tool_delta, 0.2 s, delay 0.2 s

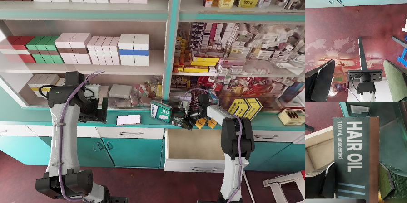R 203 815 553, -67 70 25, 35 1 94, 64. L -253 557 386, 4 90 44, 100 -1 -6, 87. Camera 1067, 0 75 67, 100 0 0

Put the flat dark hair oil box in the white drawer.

R501503500500501500494 L500500500
